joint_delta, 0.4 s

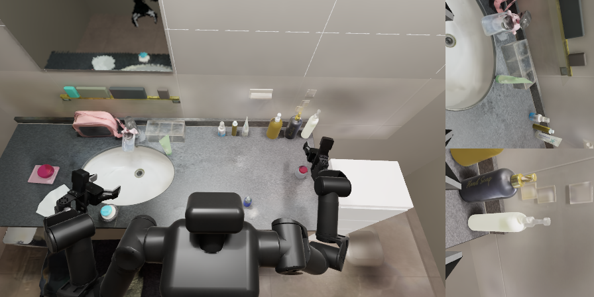R joints 1 -36 -22 -115 -48 54 -15, 518 -475 194, 87 -17 -46, -19 -98 0, 69. L joints 33 26 75 -153 24 72 -69, 255 426 298, 75 -31 -58, -39 -92 -1, 107. Camera -96 -19 1235, 48 0 -87, 3 -100 2

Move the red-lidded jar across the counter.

R701648528402566389395501
